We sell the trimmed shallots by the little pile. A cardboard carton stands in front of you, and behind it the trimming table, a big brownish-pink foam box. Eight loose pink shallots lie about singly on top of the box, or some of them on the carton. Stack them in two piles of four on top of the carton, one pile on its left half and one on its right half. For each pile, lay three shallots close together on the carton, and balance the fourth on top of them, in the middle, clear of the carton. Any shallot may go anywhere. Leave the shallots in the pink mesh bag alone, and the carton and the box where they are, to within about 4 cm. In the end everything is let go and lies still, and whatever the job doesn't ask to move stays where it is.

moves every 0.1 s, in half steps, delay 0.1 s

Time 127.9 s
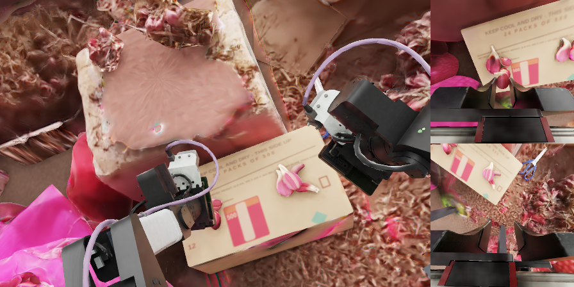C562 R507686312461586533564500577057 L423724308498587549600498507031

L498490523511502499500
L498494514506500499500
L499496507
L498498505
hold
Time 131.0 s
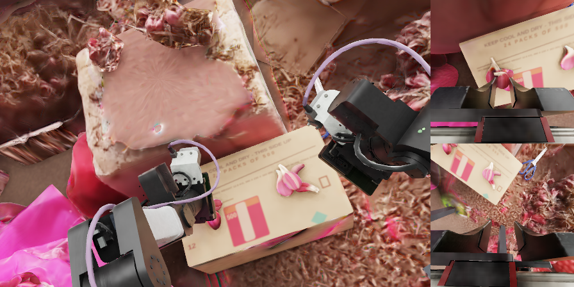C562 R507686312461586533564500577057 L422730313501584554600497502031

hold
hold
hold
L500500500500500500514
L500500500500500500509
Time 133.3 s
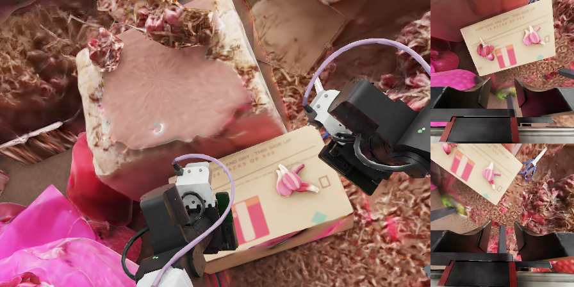C562 R507686312461586533564500577057 L439700291501584555600497502059

L503502465487488500500
L497492481495490503500
L496486491499492503500
L495486494499492503500
L496486493499492503500
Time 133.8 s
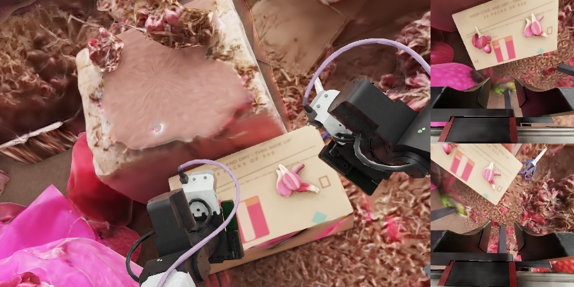C562 R507686312461586533564500577057 L440702287501586550600496505059

L497486495499494503500
L497490499
L498494501
L497496504
L498494505
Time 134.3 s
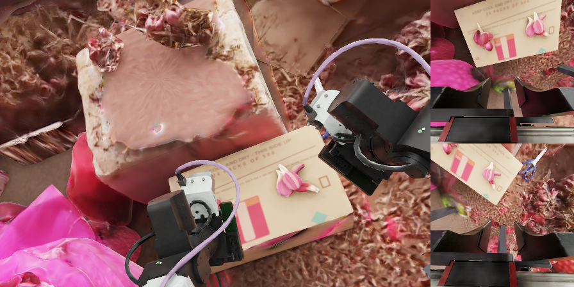C562 R507686312461586533564500577057 L440701286499587549600497508059

L499494507
L498494510
L498494510
L499494507
hold
hold
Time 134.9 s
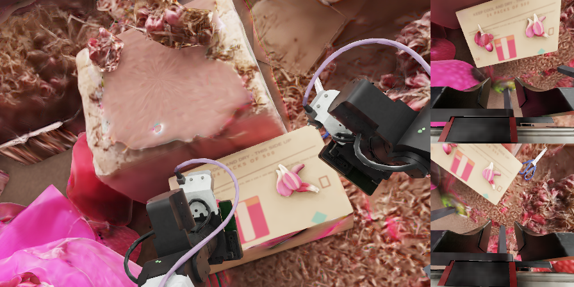C562 R507686312461586533564500577057 L440700287498587550600497508059

hold
hold
hold
hold
hold
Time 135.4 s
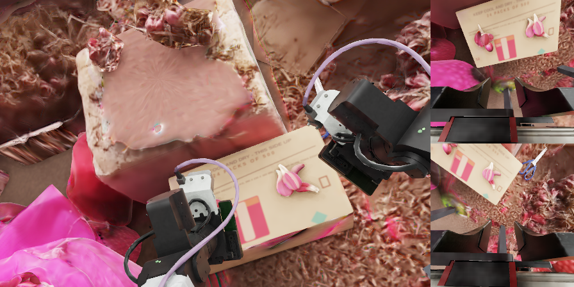C562 R507686312461586533564500577057 L440700287498587550600497508059

hold
hold
hold
hold
hold
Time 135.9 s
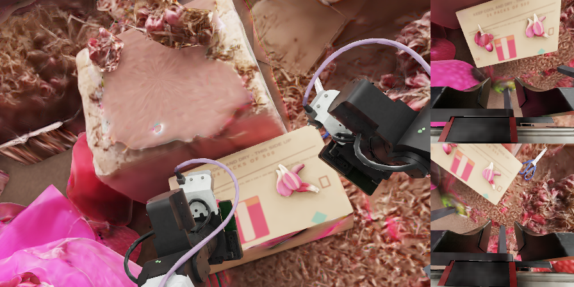C562 R507686312461586533564500577057 L440700287498587550600497508059

hold
hold
hold
hold
hold
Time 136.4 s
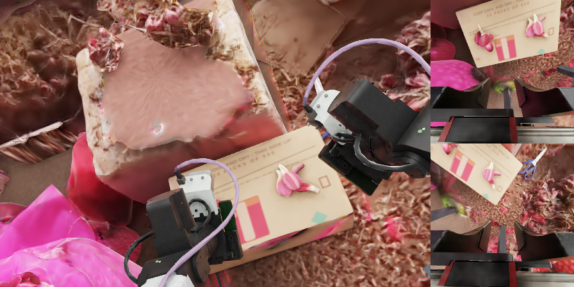C562 R507686312461586533564500577057 L440700287498587550600497508059

done
